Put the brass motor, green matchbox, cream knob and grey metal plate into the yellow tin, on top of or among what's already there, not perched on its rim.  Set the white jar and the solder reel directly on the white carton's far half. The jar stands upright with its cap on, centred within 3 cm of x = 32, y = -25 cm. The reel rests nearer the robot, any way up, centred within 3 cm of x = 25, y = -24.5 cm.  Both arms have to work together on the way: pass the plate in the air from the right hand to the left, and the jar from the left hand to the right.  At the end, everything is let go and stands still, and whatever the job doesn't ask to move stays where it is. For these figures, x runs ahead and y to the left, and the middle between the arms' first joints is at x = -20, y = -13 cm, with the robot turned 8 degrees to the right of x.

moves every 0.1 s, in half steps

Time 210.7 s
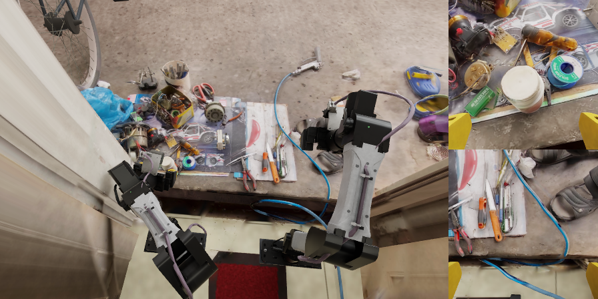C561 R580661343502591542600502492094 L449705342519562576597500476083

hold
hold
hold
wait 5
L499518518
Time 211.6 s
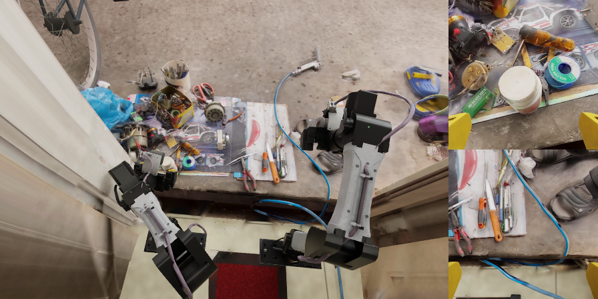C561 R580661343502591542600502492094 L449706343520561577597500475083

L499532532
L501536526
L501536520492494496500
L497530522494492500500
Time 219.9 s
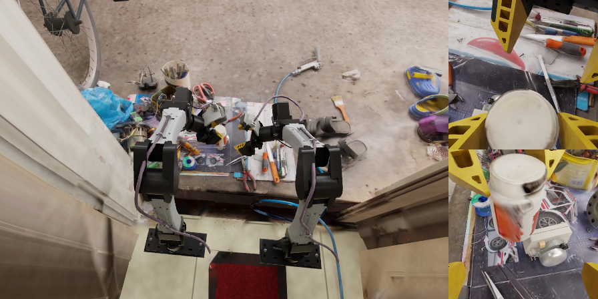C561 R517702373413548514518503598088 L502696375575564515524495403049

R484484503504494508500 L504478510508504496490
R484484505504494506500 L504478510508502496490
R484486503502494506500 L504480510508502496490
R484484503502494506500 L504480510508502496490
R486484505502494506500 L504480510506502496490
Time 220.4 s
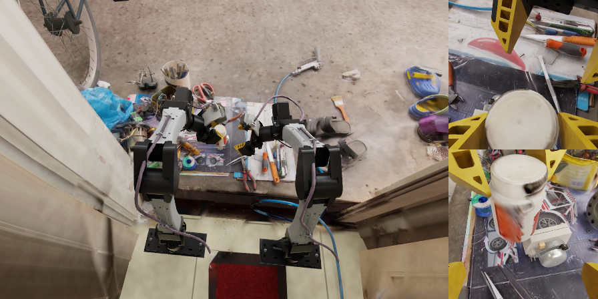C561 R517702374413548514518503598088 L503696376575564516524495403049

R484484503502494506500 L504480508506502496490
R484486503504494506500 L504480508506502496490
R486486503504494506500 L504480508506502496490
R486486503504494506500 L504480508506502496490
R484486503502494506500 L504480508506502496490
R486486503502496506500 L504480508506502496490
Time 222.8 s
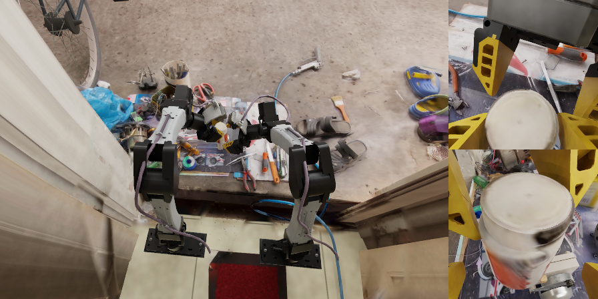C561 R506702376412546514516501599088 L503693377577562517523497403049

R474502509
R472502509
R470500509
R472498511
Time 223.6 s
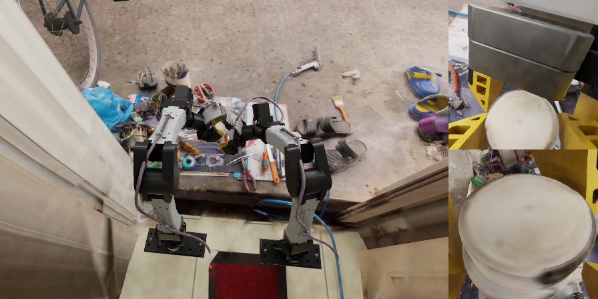C561 R502705376412547513516503599088 L503693377577562517523497403049

R486490511
R486490511
R486488511
R486488511
R488490507
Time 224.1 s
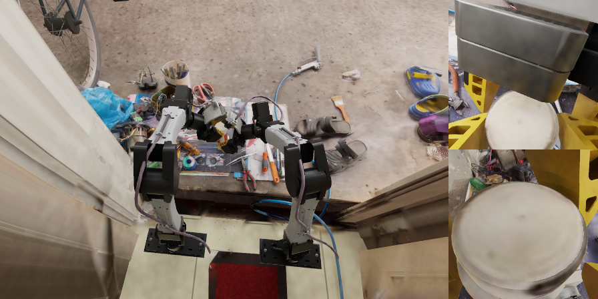C561 R501704377412546513516503599088 L503693377577562517523497403049

R490494504
R490494504
R494496502
R496496504
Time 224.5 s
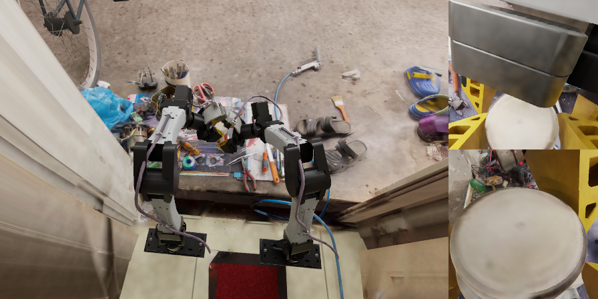C561 R501704377412546513516502599088 L503693377577562517523497403049

R496496504
R496496504
R496496502
R496498502
R496498502
R496498502
R496498500
R496496500
R496496500
R496496500
R496496500
R496496500
R496496500
R498498502
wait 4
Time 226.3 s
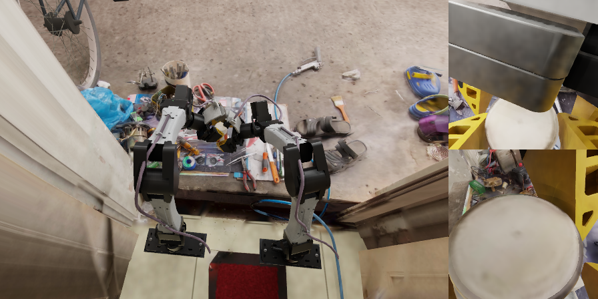C561 R500703378412546513516502599088 L503693377577562517523497403049

R500500500500500502460
R500500500500500502460
R500500498498500500460
R504504500500500498460 L500504494
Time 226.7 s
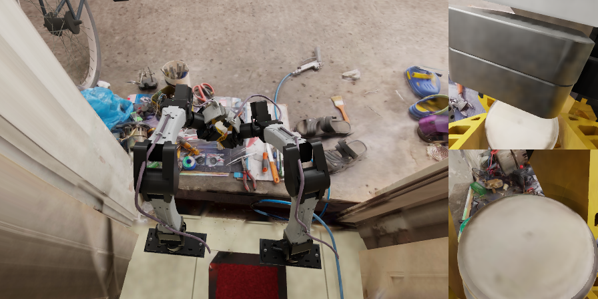C561 R499703377412545513516502599050 L503693378576562518523499403049

R504504500500500500460 L500504494
R504502500500500500460 L500504494
R504504500500500500460 L500504494
R504504500 L500504494
R504502500 L500504494
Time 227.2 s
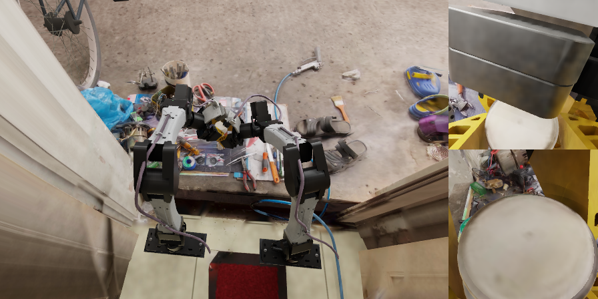C561 R499703377412545513516502599050 L503693378576562518523499403049

R504504500 L500502496496500498515
R504504500 L500502496496500498515
R504504500 L500502496498500500513
R504500500 L498504502
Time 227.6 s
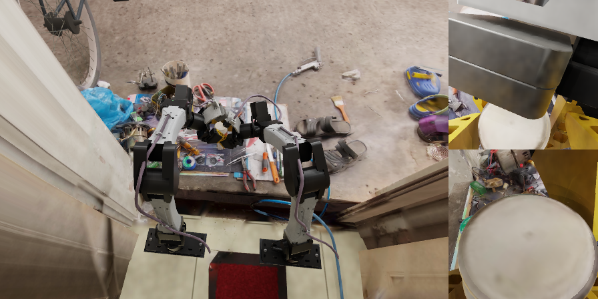C561 R500703378412545513516503599050 L504693377577561516523497403062

R504498500 L498504502
R504498500 L496504502
R504498500 L488480499506500502500
R504498500 L480454493512500501500
R504498500 L457436490514498501500
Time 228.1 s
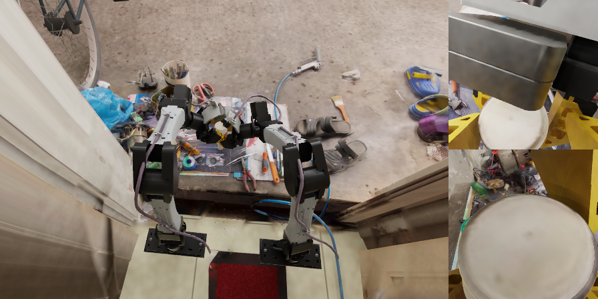C561 R499703377411544512515503599050 L502691376577562516523496403063

R504500502 L439426489514498501500
R532502499500506498490 L436438493510484504500
R558500493500510498490 L438460503508470506500
R580498498500524500490 L440488501498458506500
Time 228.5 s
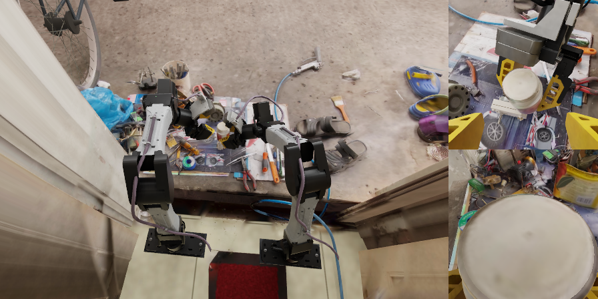C561 R504705378412546515519504598050 L493680374576560526531501405063

R590490502502536500490 L434512497486450505500
R583476516504542502490 L430534497476444505500
R579476526498546502490 L426544499472442505500
R574488539494550502490 L426546499470440505500
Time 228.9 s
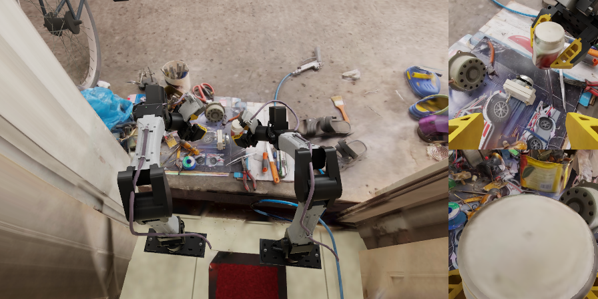C561 R517704383417544535538498592050 L484681374568562540553496415063

R572496545492552502490 L426546501472438507500
R564500551490552502490 L426548501472438507500
R563500557490554502490 L424548500472438507500
R559508563492556502490 L420550500474438507500
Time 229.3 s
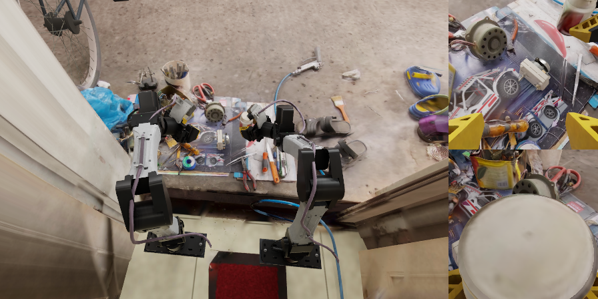C561 R526702393428543555560498580050 L475685374556567549574488433063

R559520567490556502490 L420552500474436507500
R557542567488558503490 L420552498474436507500
R555552572488558503490 L420554498474436507500
R549552574492560502490 L418554498476436509500
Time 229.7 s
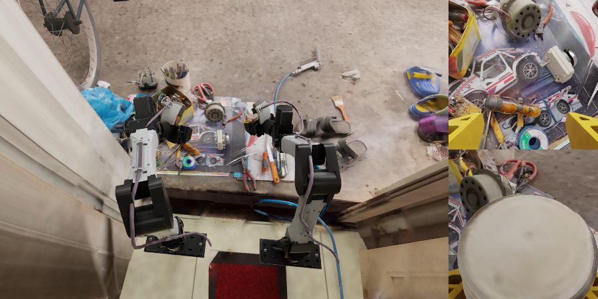C561 R533708403445544571579500562050 L466690374541573555589483457063

R543552572494560502490 L418554496476434509500
R533558563496558504490 L418552494476434509505
R520564549498556504490 L416550492478434509505
R514568535496540502490 L416550492480434511500
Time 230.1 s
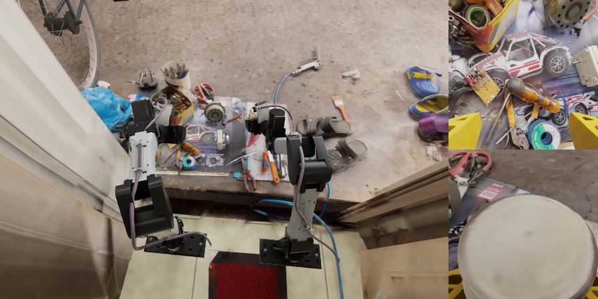C561 R537719412464545582592501540050 L458695374525578557597482484067

R513568525496526502490 L415552490480434511500
R513540519500516500490 L417552490478432511500
R507512514502510500490 L415554488478432511500
R503490512504508502490 L415560488478432511500
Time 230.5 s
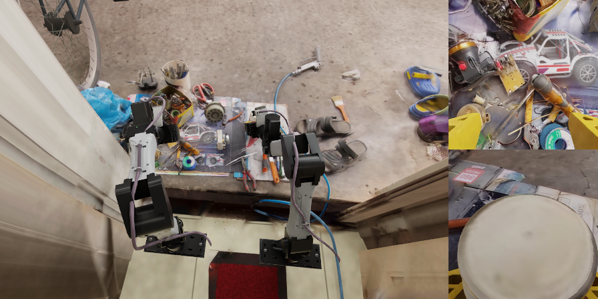C561 R539727413470547583594501533050 L449699374508582556598483511067

R500488510504506502490 L415568486476432511500
R498490508 L419572482474432511500
R498490508 L419572480476430511500
R498492508 L427570479478432511500
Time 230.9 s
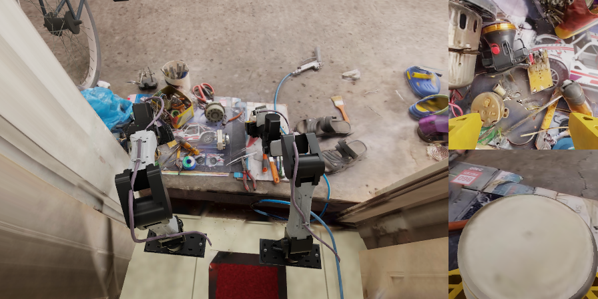C561 R539727413471546584595501532050 L442706373493588548591487539067

R496492508 L437568479481436513500
R496492508 L447558480483448513500
R498492508 L459554480487462513500
R496492508 L469548481491474512500
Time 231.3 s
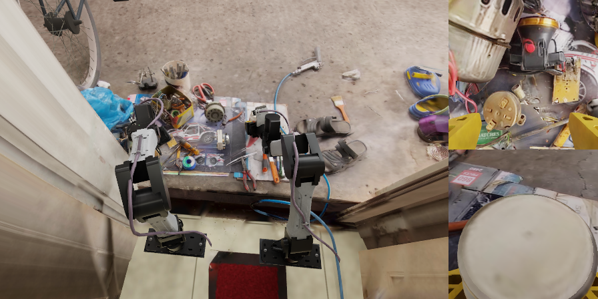C561 R539727413471546584595501532050 L437712372482590540581490557067

R498492508 L475546481492482510500
R496492506 L479546479490486510500
R496492506 L481546481490490510500
R498492506 L481546481490490510500
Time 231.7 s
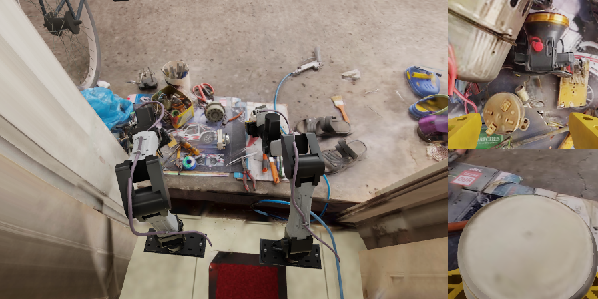C561 R539727414471546584595501532050 L436715372481589541580490560067

R496492506 L481546481488490511500
R496492506 L483542479488490511500
R496492506 L483534481490492510500
R496492506 L483528483490492510500
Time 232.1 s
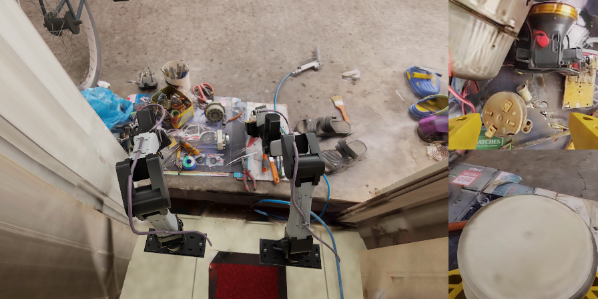C561 R539727414471546584595501532050 L436718371481590539579490560067

R496492506 L481526485492492510500
R496494506 L481524485492492510500
R498496504 L483526485490492510500
R498498502 L483526485490492510500
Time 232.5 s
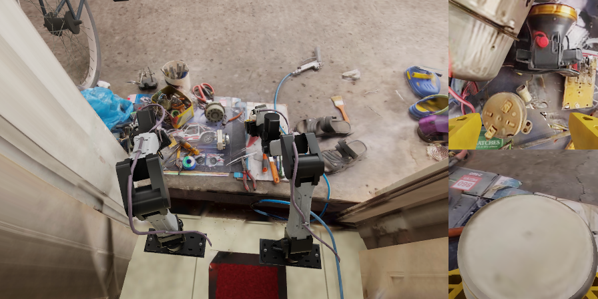C561 R539726414472545585595501531050 L436718371481590540579490560067

L483524485490492510500
L483524485490492510500
L483524485490492510500
L481524485490492510500
L483524485490492510500
L485522485492492508500
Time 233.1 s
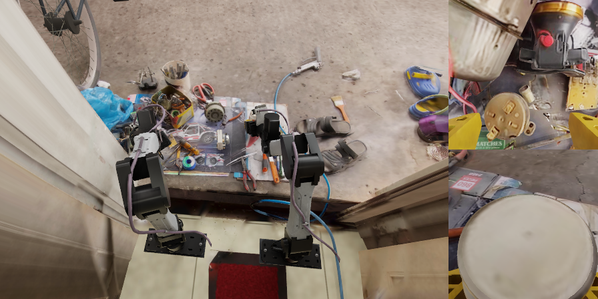C561 R539726414472545585595501531050 L435719371480590538579492561067

L485518487494494508500
L487518487494494508500
L487516489494494508500
L487514489494494508500
L488514491494494508500
L488514491494494508500
L488514491494494508500
L488514491494494506500
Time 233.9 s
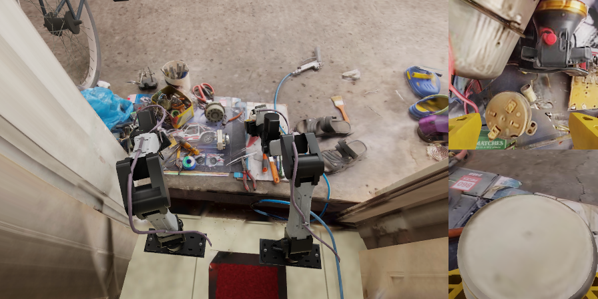C561 R539726414472545585595501531050 L435719371479590538579493561067

L488514491494496506500
L490512490496496506500
L490510492496496506500
L490510492496496506500
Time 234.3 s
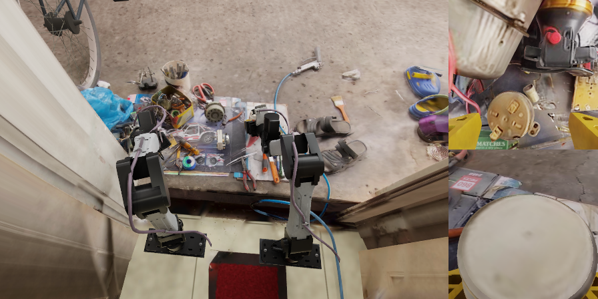C561 R539726414472545585595501531050 L435720370478590537578494562067

L492510492496496504500
L492510492496496504500
L492510492496496504500
R500502500 L490514494494496504500
R500504500 L488520495494498504500
L488520497494498504500
R500502500498500500490 L488518495494498504500
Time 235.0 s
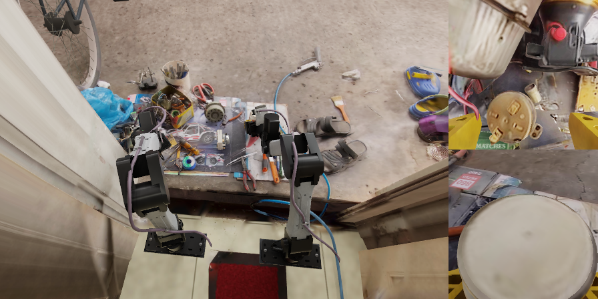C561 R539726414472545585595501531050 L435722370478591535578495562067

R500502500 L490520494494498504500
L490522494492498502500
R502506498 L492524492492498502500
R502506498 L492518494494498504500
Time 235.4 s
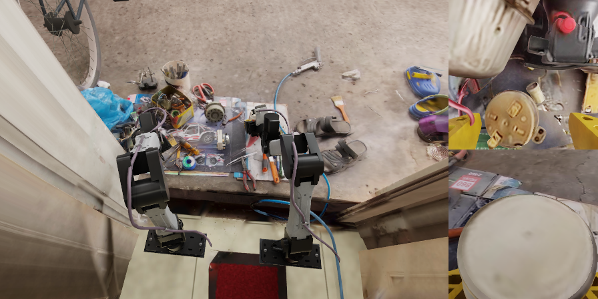C561 R539726415472545585595501531050 L435724369479592533578496562067

R502506496 L492516494494498504500
R502506498 L492518494492498504500
R500506496 L492522492492498502500
R500506496 L490522492492498502500
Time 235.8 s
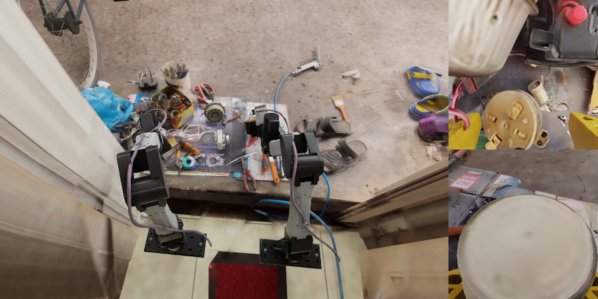C561 R539727415472545585595501531050 L435727369480593530578497562067

R502506498 L490516494494498504500
R502506496 L492516494494498504500
R500508496 L492520492492498502500
R500506496498500500490 L492522492492498502500
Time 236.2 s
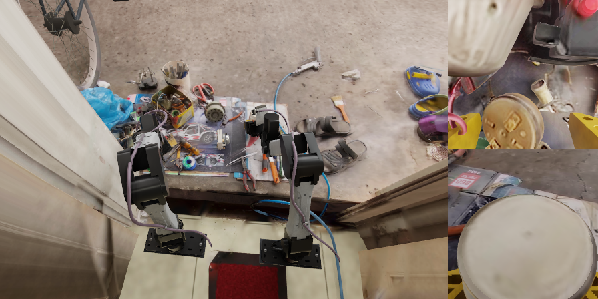C561 R539727415472545585595501531050 L435728368480594528578498563067

R502508496 L494524492492498502500
R500500500 L500500500500500500500
hold
hold
